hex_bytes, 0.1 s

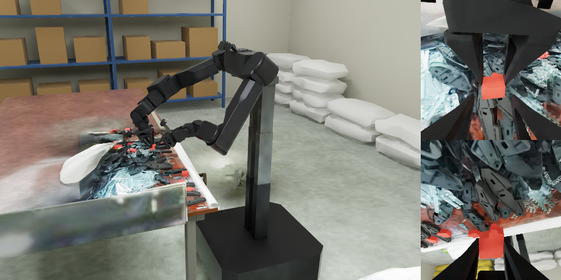R -299 664 1747, 34 94 -4, 11 0 99, 29. L -262 666 1743, -86 50 9, 11 0 99, 47. Base. Camera 796, 0 34 94, 100 0 0

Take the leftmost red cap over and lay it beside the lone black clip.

800800800800800800C1D7FF8048107F5802801844800800800
